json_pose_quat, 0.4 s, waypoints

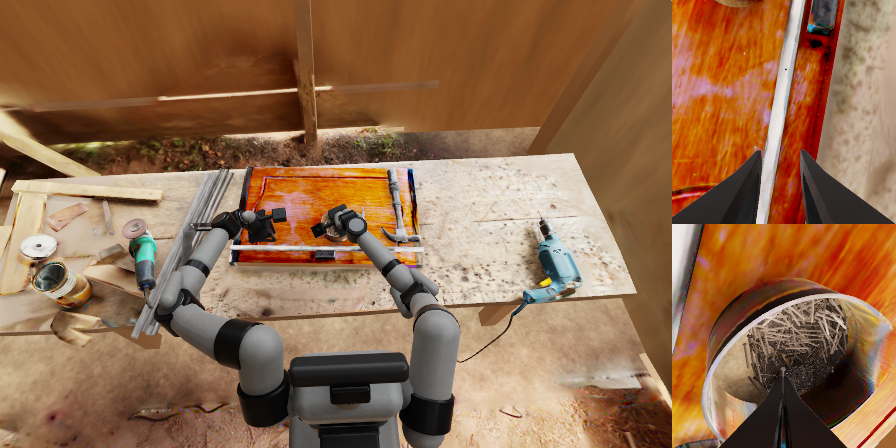R 595 -19 65, 31 6 -95, 87 37 31, 1. L 525 211 138, 6 -44 -90, -99 -12 -1, 27. Camera -109 20 1234, 52 -2 -85, -5 -100 -1
{"right": {"position": [0.595, -0.019, 0.065], "rotation": [0.114, 0.548, 0.821, 0.115], "gripper": 0.001}, "left": {"position": [0.525, 0.211, 0.138], "rotation": [0.148, 0.728, -0.647, 0.171], "gripper": 0.027}}

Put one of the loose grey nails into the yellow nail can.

{"right": {"position": [0.597, -0.016, 0.066], "rotation": [0.113, 0.546, 0.822, 0.120], "gripper": 0.000}, "left": {"gripper": 0.028}}
